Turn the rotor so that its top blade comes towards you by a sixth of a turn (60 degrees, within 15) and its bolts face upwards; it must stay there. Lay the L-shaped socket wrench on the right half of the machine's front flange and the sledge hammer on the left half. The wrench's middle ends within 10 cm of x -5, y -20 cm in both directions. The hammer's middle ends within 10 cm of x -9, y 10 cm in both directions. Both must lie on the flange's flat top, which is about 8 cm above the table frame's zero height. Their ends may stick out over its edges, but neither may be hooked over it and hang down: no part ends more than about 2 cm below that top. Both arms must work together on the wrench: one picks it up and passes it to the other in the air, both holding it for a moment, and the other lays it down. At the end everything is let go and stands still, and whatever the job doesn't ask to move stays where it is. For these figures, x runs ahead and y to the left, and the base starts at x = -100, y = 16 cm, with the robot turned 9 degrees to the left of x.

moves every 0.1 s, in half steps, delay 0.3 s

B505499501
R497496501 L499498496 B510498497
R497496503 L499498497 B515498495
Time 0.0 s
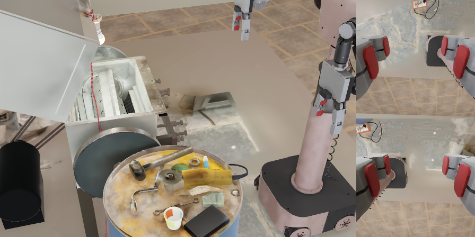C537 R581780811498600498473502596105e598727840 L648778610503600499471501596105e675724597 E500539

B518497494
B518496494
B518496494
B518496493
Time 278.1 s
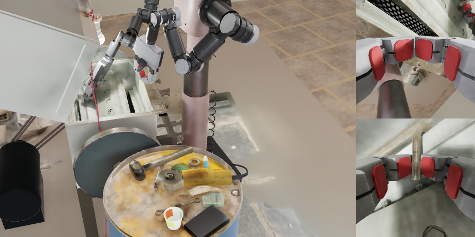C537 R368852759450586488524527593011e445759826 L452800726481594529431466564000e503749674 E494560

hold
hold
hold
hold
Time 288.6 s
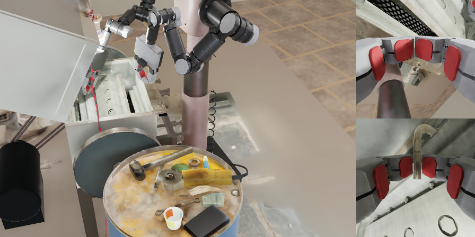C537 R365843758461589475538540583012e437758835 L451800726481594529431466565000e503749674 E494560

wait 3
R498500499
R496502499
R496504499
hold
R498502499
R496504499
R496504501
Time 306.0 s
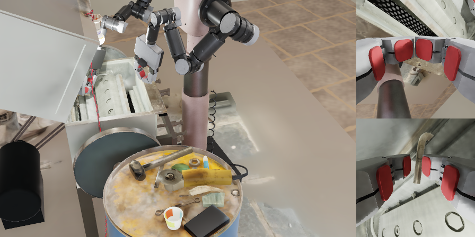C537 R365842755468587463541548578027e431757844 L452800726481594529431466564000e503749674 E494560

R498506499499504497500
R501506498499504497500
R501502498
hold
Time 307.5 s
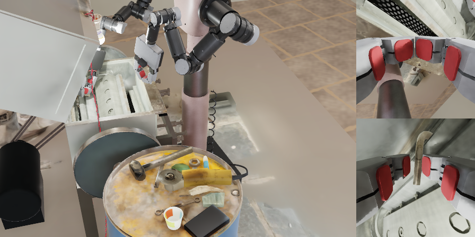C537 R365843754469587462545549575028e431757843 L452800726481594529431466564000e503749674 E494560

R500502500
R498504499501500498500
R498504499
R496502499
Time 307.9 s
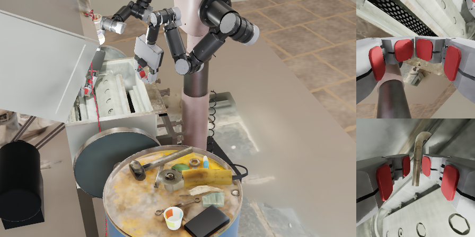C537 R364844755469587463546548575028e431756843 L452800726481594529431466564000e503749674 E494560

R498504499501500498500
R497506501
hold
R498502499
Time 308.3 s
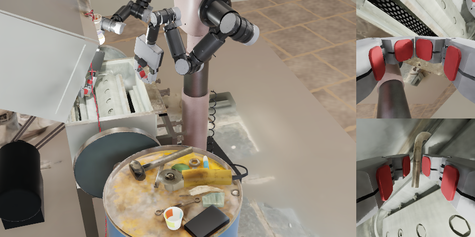C537 R364845755470588463547547575028e430756842 L452800726481594529431466564000e503749674 E494560

R498502499501500498500
R498504499
R497504497
R498504499503500499500
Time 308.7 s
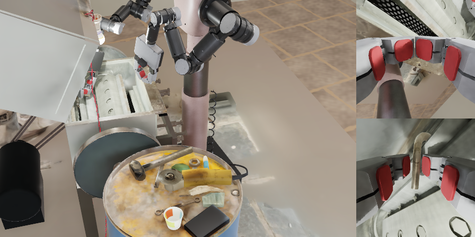C537 R364846755471588463547547575028e430755841 L452800726481594529431466564000e503749674 E494560

R498504499
R497502497
R498504499
R498504499501502498500
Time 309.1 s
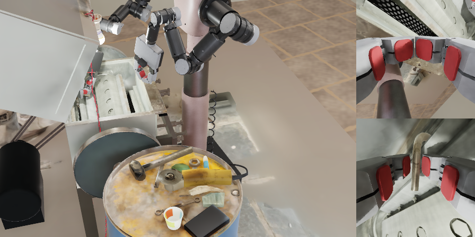C537 R363847755472589464548545575028e429753840 L452800726481594529431466564000e503749674 E494560

R498504499
R496502499
R498504499
R498504499501500498500
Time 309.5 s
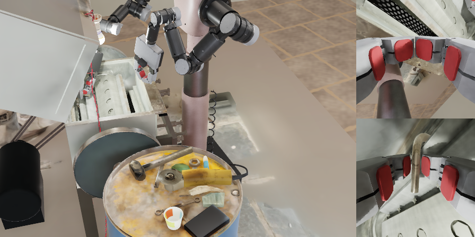C537 R363847755472589465549545575027e429752838 L452800726481594529431466564000e503749674 E494560

R498504499
R496504499
R496504499501500498500
R498504499
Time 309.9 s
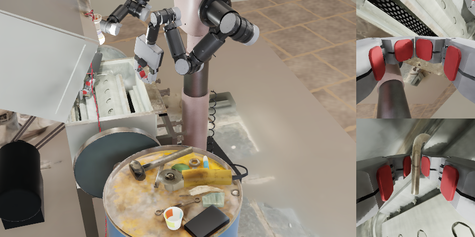C537 R362848755473590465549544575026e428751837 L452800726481594529431466564000e503749674 E494560

R498502499
hold
hold
hold
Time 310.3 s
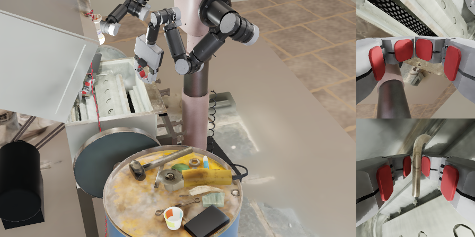C537 R361849754474590465550543575026e428749836 L452800726481594529431466564000e503749674 E494560

hold
R500502500501500498493
R498502499501500498493
R499500497500500500496
R501504498500500500493
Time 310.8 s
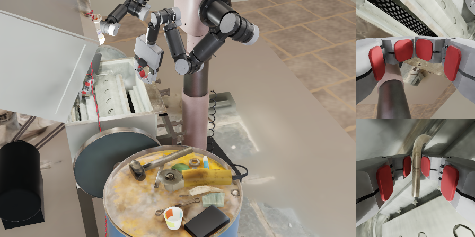C537 R361849754474590466550543575023e428749836 L452800726481594529431466564000e503749674 E494560

R498504499500500500505
hold
R498502499500500500507
hold
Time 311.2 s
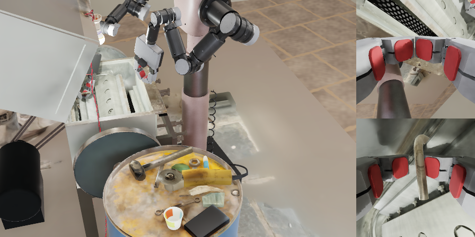C537 R362850754474590466550543575009e428748835 L452800726481594529431466564000e504749674 E494560

R500500500500500500507
hold
R500500500500500500507
R500502500501500498505
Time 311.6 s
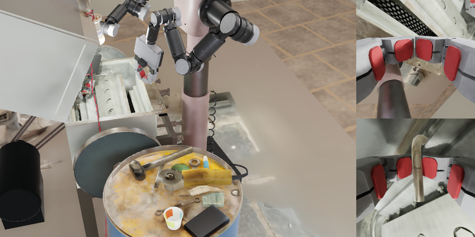C537 R361850754474590466550543575005e428748835 L452800726481594529431466564000e503749674 E494560

R500500500500500500507
R501498498499500502505
hold
R499502502501500498506
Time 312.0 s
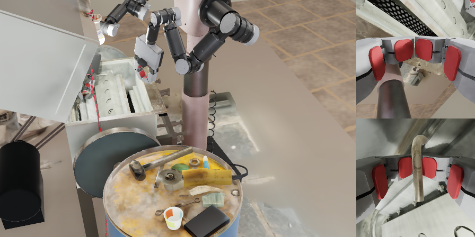C537 R361850754475590465550543575006e428747834 L452800726481594529431466564000e503749674 E494560

hold
R500498500500500500506
hold
R500500500500500500506
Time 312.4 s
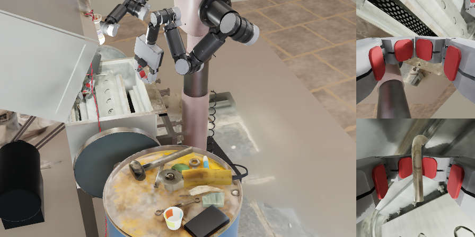C537 R361850754475590466551543575006e428748834 L452800726481594529431466564000e503749674 E494560

hold
R500502500500500500506
R500500500500500500505
hold
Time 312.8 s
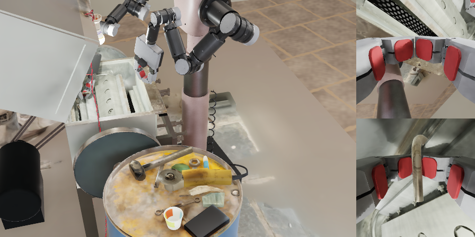C537 R362850754475590466550543575006e428748834 L452800726481594529431466564000e503749674 E494560

R500500500500500500507
hold
R500500500500500500505
hold
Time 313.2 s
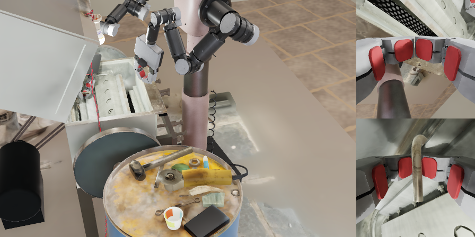C537 R362850754475590466550543575006e428748834 L452800726481594529431466564000e503749674 E494560

R498496499500500500506
R496492499500500500505
R494488498500500500506
R494488498
R496488499500500500506
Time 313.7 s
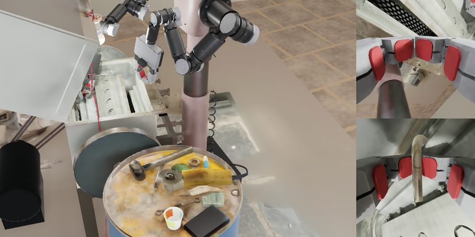C537 R361850754475590466551543575006e427747834 L452800726481594529431466564000e503749674 E494560

R496488499
R496494499500500500507
hold
R500500500500498500507
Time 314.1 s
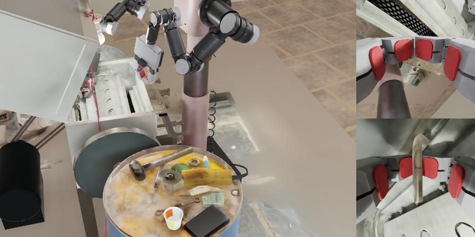C537 R360847754475591466551542575006e427746834 L452800726481594529431466564000e503749674 E494560

R501500498500498500506
R500500500500500500506
R500500500500500500505
R500500500500500500505
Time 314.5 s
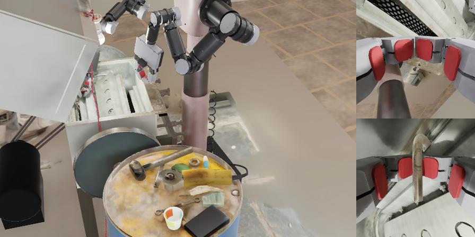C537 R360847754475591466550542575005e426746834 L452800726481594529431466564000e503749674 E494560

R500500500500500500505
hold
R498494499500502500500
R496488499500504500505
R494486498499506502505
R494486498499506502506
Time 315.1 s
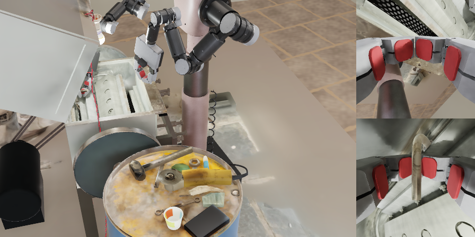C537 R360846754475591466551542575006e426746834 L452800726481594529431466564000e503749674 E494560

R495486496500504500507
R493486496500504500506
R492486497500506500500
R494486498500506500507
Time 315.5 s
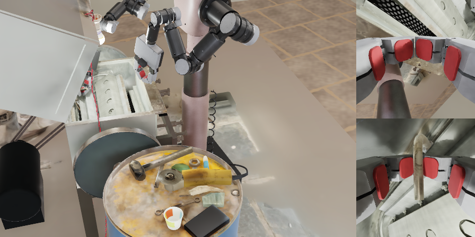C537 R359844754473591467554542573006e426746834 L452800726481594529431466564000e504749674 E494560

R494488498500506500500
R494486498500506500507
R498492499500502500505
R498498499500500500507
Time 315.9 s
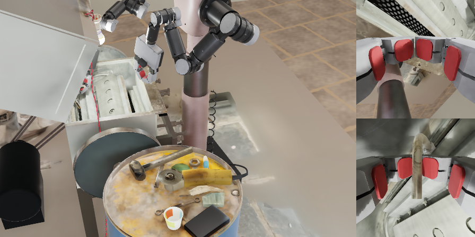C537 R358841754472591468556542571003e426744832 L452800726481594529431466564000e503749674 E494560

hold
R500500500500500500507
R501500498500500500506
R500500500500500500506
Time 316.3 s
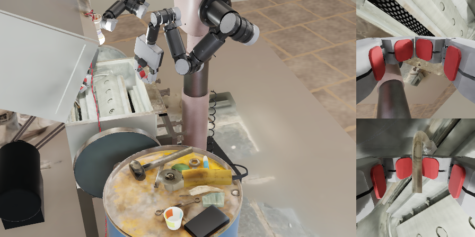C537 R357840753471591469558542570002e426743832 L452800726481594529431466564000e503749674 E494560

R500500500500500500505
hold
R500500500500500500506
hold
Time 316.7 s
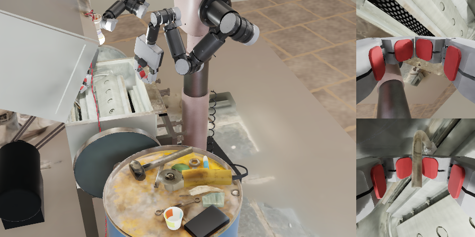C537 R357839753471591469558542570006e426743831 L452800726481594529431466564000e503749674 E494560

R500500500500500500507
hold
R500500500500500500507
hold
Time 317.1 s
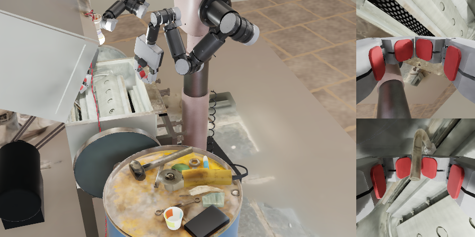C537 R357840753471591469558542570006e426743831 L452800726481594529431466564000e503749674 E494560

R500500500500500500506
R500500500500500500505
R500500500500500500505
R502500501500500500505
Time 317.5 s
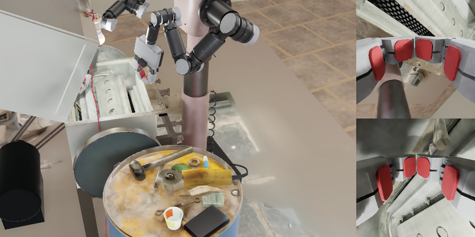C537 R357839753471591469558542569005e426743831 L452800726481594529431466564000e503749674 E494560

R500500500500500500506
hold
R502502501500500500506
hold
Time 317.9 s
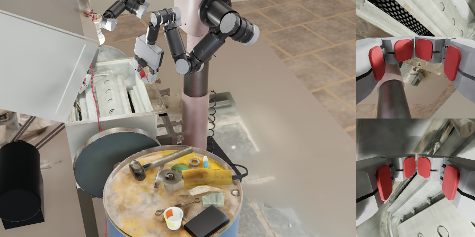C537 R357839752471590468558543570006e426743831 L452800726481594529431466564000e503749674 E494560

R500500500500500500506
R500500500500500500506
hold
hold
